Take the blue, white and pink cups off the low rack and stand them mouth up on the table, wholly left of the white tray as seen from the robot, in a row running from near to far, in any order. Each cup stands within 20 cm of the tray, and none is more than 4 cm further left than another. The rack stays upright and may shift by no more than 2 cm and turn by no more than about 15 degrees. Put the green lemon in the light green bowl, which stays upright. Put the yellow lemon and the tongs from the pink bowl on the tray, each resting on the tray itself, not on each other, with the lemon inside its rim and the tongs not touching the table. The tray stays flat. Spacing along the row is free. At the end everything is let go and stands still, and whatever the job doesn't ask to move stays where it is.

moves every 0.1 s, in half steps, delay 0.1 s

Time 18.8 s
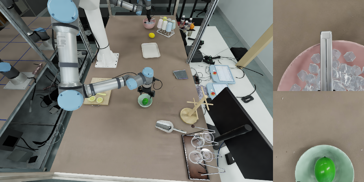C555 R518725389500600500591500459087 L548732743511599504538500408019

L500476500500500500482
L500464500500500500483
L500456500500500500483
L500452500
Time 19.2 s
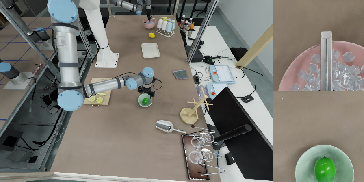C555 R518725389500600500591500459087 L548729743511599504538500408018

L500450500
L498450496500516502490
L498450492500534502490
L498450488502550504490
